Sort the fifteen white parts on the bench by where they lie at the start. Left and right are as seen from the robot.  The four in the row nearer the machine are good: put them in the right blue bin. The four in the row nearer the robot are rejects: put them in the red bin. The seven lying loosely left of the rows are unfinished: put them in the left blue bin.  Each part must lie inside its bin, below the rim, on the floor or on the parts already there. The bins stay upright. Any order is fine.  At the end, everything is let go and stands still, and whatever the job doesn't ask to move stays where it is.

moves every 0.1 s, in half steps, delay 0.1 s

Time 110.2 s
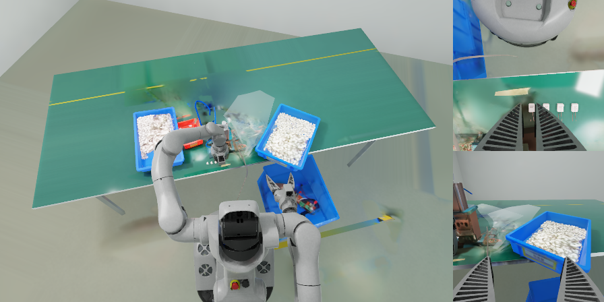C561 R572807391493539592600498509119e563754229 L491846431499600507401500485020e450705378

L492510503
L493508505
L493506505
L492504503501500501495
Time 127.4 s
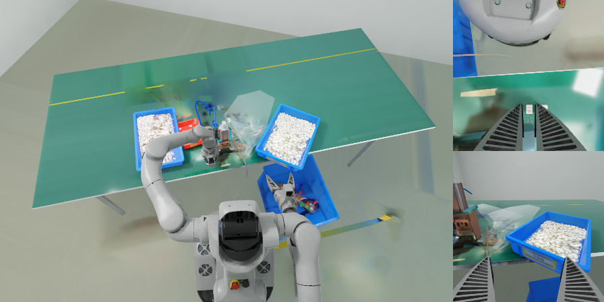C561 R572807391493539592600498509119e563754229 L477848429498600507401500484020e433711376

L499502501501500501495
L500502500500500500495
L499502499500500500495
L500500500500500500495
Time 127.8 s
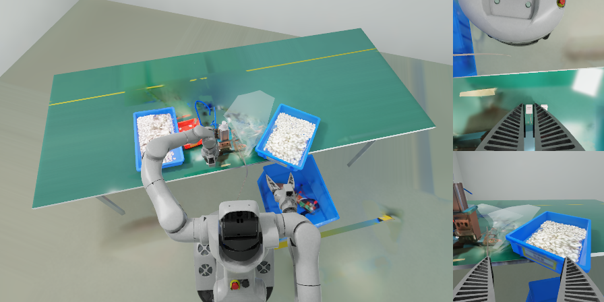C561 R572807391493539592600498509119e563754229 L477849429498600508401499484013e433711376

L500500500500500500495
L500500500500500500495
L500500500500500500495
L500500500500500500495
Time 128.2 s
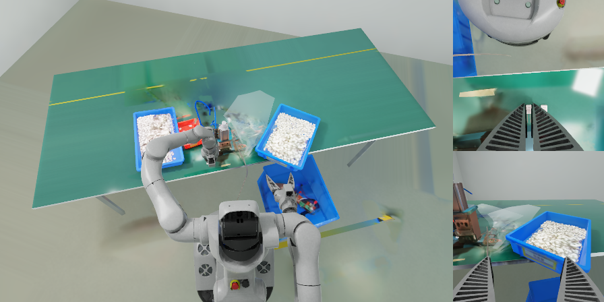C561 R572807391493539592600498509119e563754229 L477849429498600507401499484008e433711376

L500500500500500500495
L500500500500500500507
hold
hold
hold
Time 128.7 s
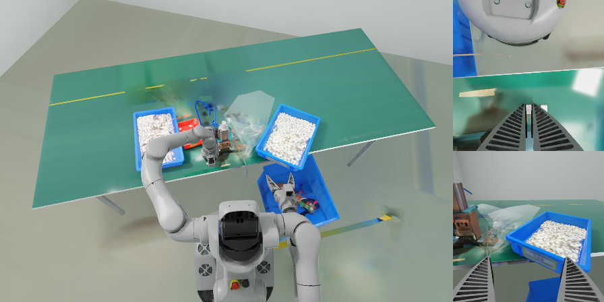C561 R572807391493539592600498509119e563754229 L476849429498600507401499484008e433711376

L506486500
L510472498
L521440498504504498500
L533412500508508497500
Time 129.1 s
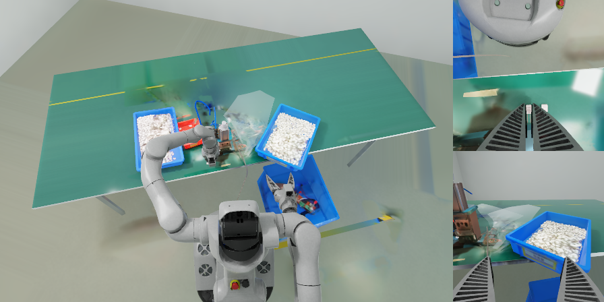C561 R572807391493539592600498509119e563754229 L477847428498600507401499485008e433710376

L547416508510510498500
L556434513513512498500
L584456517514514499500
L606468523515516498500
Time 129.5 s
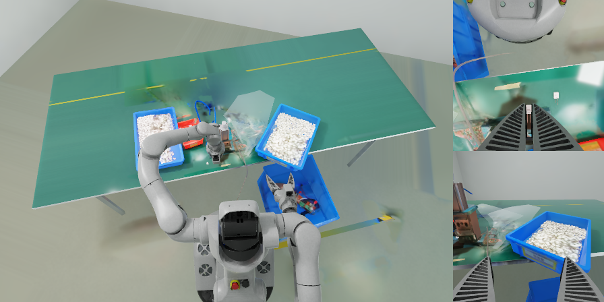C561 R572807391493539592600498509119e563754229 L488831429501599515400502493008e433701374

L623474525517520499500
L629478528518520498500e583490513
L634478528517520496500e588492510
L632476531518520498500
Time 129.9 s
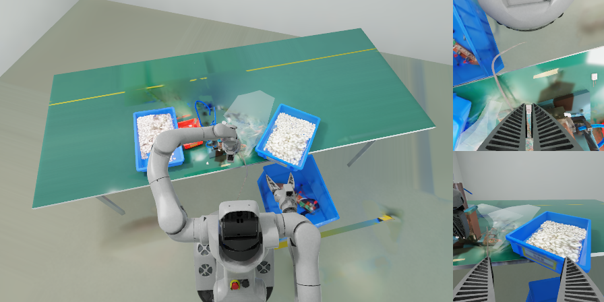C561 R572807391493539592600498509119e563754229 L512826434505597526400503506008e446699376

L636478532518522498500
L636486529517522496500
L636490529515520498500
L636494529515520498500
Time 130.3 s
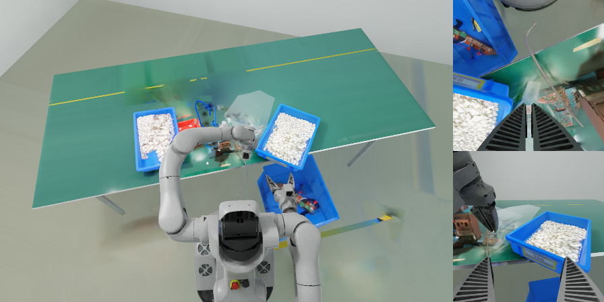C561 R572807391493539592600498509119e563754229 L538822442511592537402503521008e464701377

L626506528515520498500
L613516527514520497500
L585542526513520498500
L559566527514518499500
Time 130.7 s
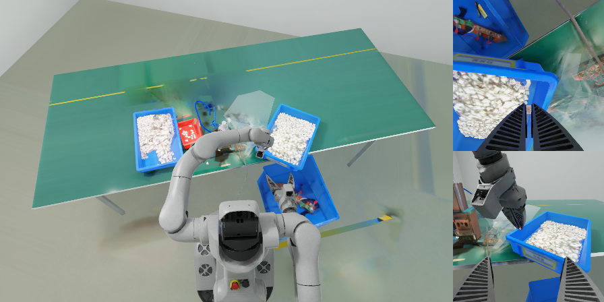C561 R572807391493539592600498509119e563754229 L560822449518588544405503533008e481706374

L539580522511516499500
L528582520508512497500
L515560513506508497500
L510538507504504498500
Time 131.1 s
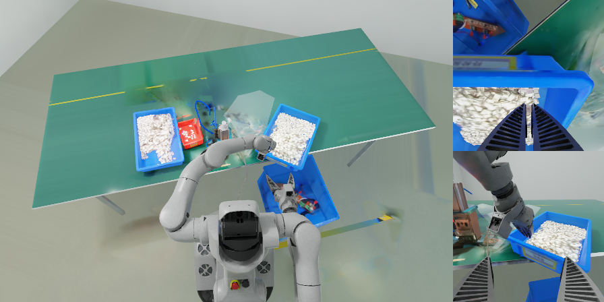C561 R572807391493539592600498509119e563754229 L569838456524583550410500544008e491719371

L506516505503502500514e499524501
L503506500500500500512e493514505
L494508497497498500507
L494502500
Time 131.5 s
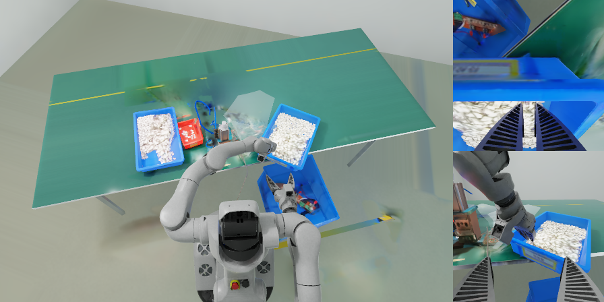C561 R572807391493539592600498509119e563754229 L570841456526582551411500546019e492724370

hold
hold
hold
hold
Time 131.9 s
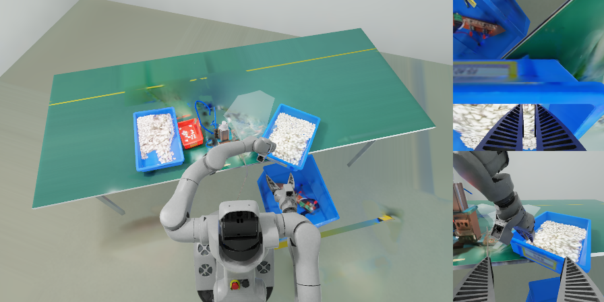C561 R572807391493539592600498509119e563754229 L570841456526582550411500546019e491723371

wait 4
L498486496497498500500
L495472490496496502500
L486440477490490502500
L477414466487486502500
L456418468486486503500e439442523
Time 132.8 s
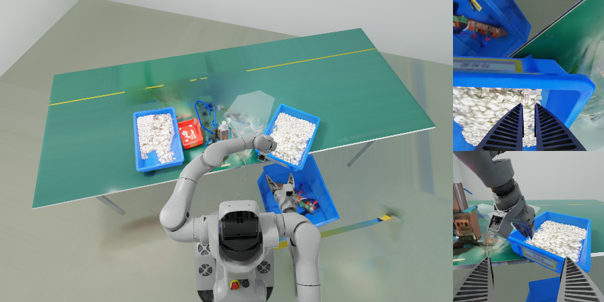C561 R572807391493539592600498509119e563754229 L568833452522585548409501541019e487718372

L438434470485486502500
L405470465482482502500
L384488464483482504500
L370498468482480502500
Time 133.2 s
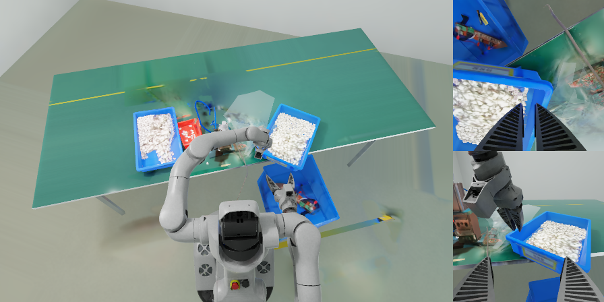C561 R572807391493539592600498509119e563754229 L554823444515590540405503530019e473709377

L365502470482478502500
L363508473482478502500
L361514471482480502500e415470493
L360520473482480502500e422470488
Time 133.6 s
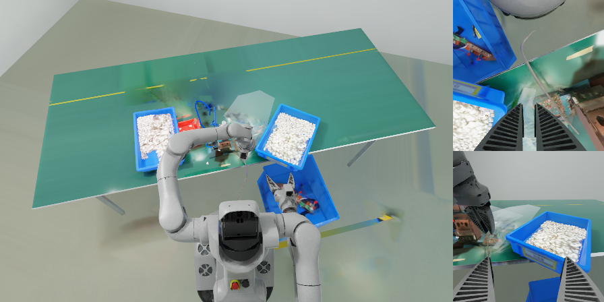C561 R572807391493539592600498509119e563754229 L531823438510595531402504518019e455706379

L367510479483478501500
L366514475480478501500
L361520471479480502500
L371520472482482502500
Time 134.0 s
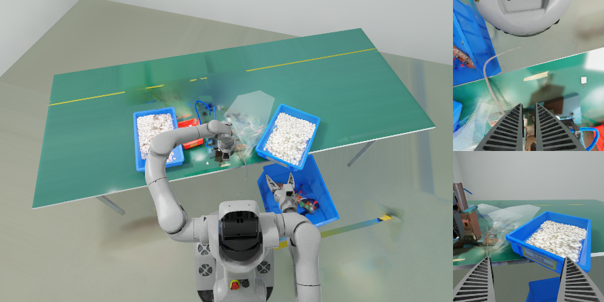C561 R572807391493539592600498509119e563754229 L500828432503598518400503502019e438702376

L381518473482482502500e452490481
L406532479485484502500e478500491
L430540496489486501500
L453556498487488499500
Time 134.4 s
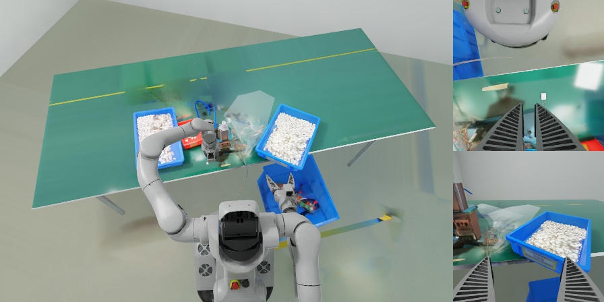C561 R572807391493539592600498509119e563754229 L479832428500600508400500491019e430702373

L464570497487490499500
L481556494493494499500
L491538492
L496518496
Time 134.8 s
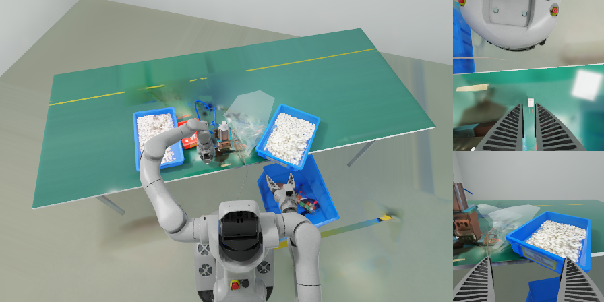C561 R572807391493539592600498509119e563754229 L471844429499600501401500484019e431709375

L497510497
L499504499
hold
hold
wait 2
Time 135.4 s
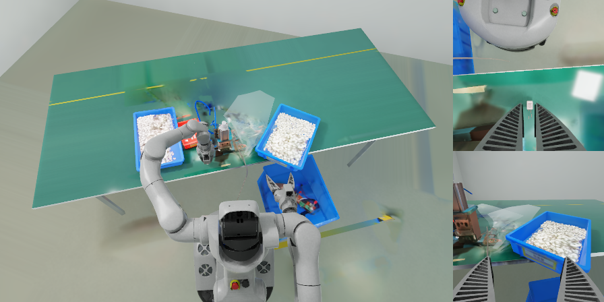C561 R572807391493539592600498509119e563754229 L470845428500600501401500484019e431710375

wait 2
L499506501
L499512499
L498516496
L500514497
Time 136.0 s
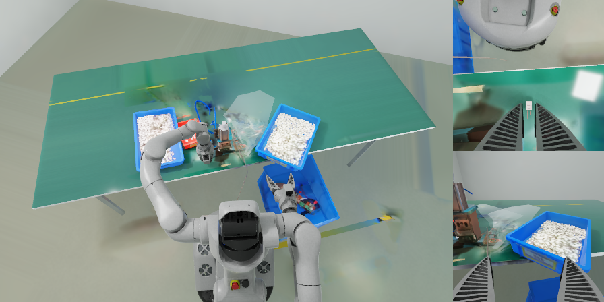C561 R572807391493539592600498509119e563754229 L470847428500600501401500484019e431711375

L501510499
L501508499
L501506499
hold
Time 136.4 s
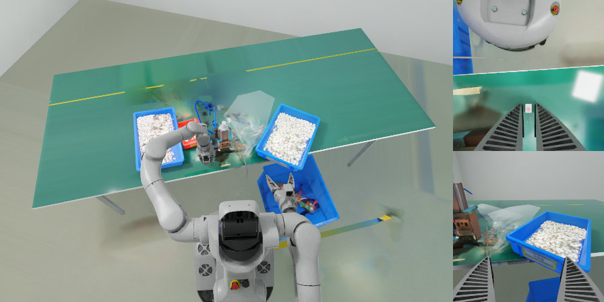C561 R572807391493539592600498509119e563754229 L470849428500600501401500484019e432712376

L501502501500500500495
L501500501500500500495
L501500499500500500495
L501500499500500500495
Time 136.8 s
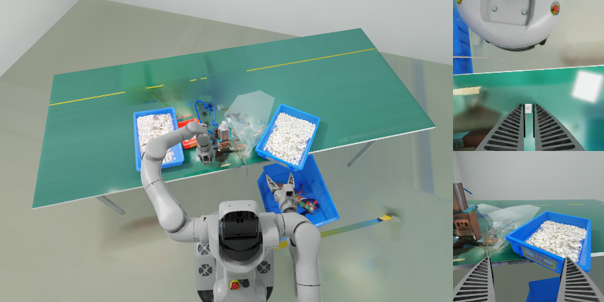C561 R572807391493539592600498509119e563754229 L470849428500600501401500484014e432712376

L501500499500502500495
L500500500500500500495
L500500500500500500495
L501500499500500500495
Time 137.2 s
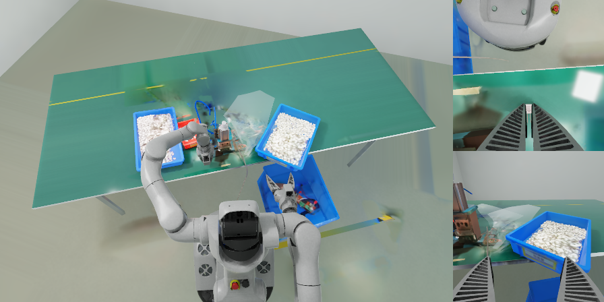C561 R572807391493539592600498509119e563754229 L470849428500600501401500484009e432712376

L501500499500500500495
L500500500500500500507
hold
hold
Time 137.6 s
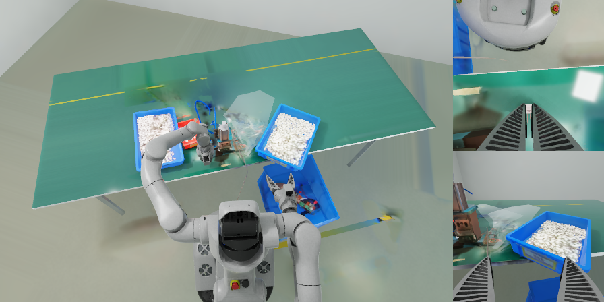C561 R572807391493539592600498509119e563754229 L470849428500600501401500484008e432712376

hold
hold
L507484498
L511468497
L524434497503504500500
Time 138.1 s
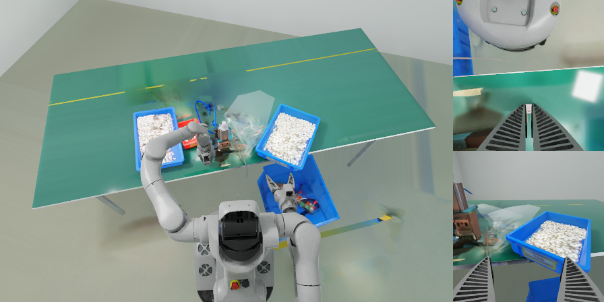C561 R572807391493539592600498509119e563754229 L471848428499600501401500485009e431711375

L535408500510508498500
L556416510514512497500
L566436514514512497500
L596458520515514498500
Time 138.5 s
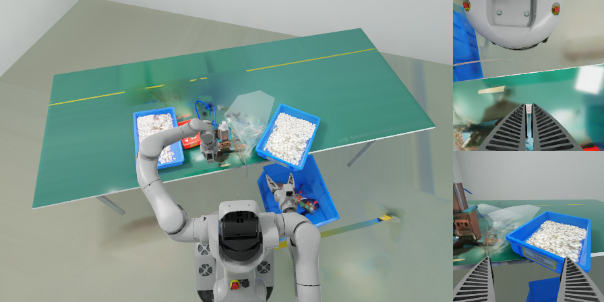C561 R572807391493539592600498509119e563754229 L479833427501600507400502491009e430703373

L620470528518518498500e564480515
L636476529518520498500e580484519
L642476531520520499500
L646476533521520498500
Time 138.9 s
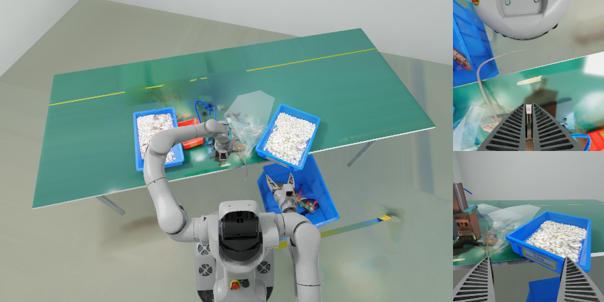C561 R572807391493539592600498509119e563754229 L503827433504598518400503503009e442699375

L644480529520520496500
L644482526518520498500
L647484526518520498500
L650490525518522495500
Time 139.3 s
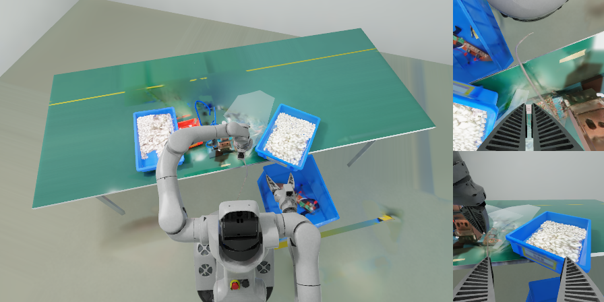C561 R572807391493539592600498509119e563754229 L531823439509595531402503517009e459700377

L648494524518522495500
L638502520517520496500
L633508518515520498500
L604534519515518498500
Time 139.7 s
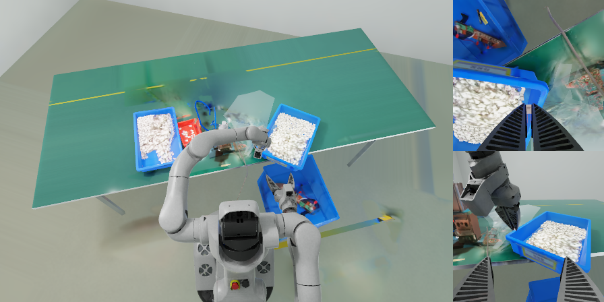C561 R572807391493539592600498509119e563754229 L558822446516589542405503531009e479706374

L577560522515518498500
L548580522513516498500
L532588521511514497500
L519566515507508498500
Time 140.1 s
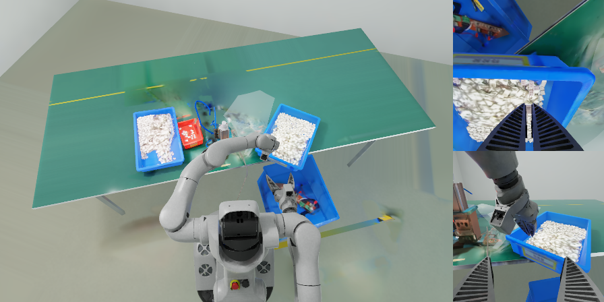C561 R572807391493539592600498509119e563754229 L572833453523584549410500543009e492717370

L515542508504504498500
L510520501501502499514e500526500
L504508498500502500512e492514506
L494508497497500500507
